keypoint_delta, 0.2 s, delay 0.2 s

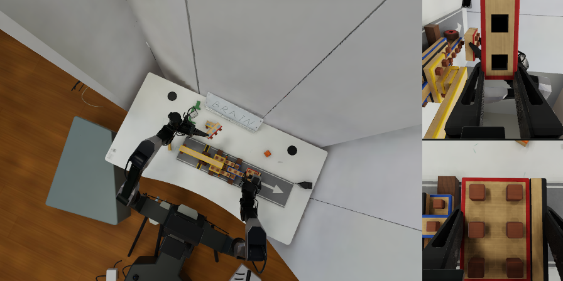R 226 1312 -60, 29 70 65, 91 0 -41, 79. L -25 1228 158, 95 7 -30, 8 -100 2, 31. Camera 1430, 0 99 11, 100 0 0

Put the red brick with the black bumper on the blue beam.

R500500500538500484463500517 L511509490496514494503453494
